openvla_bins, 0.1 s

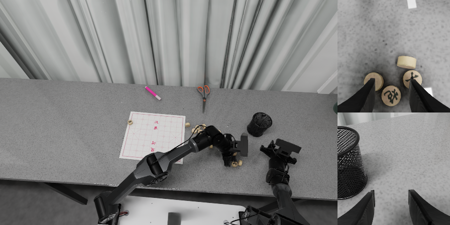R 497 150 902, 39 -43 81, 90 37 -24, 38. L 300 197 902, 57 48 67, -19 87 -46, 36. Camera 905, 0 -57 -82

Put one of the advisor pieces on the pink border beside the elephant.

128 128 128 128 128 128 93 128 128 128 127 128 128 91
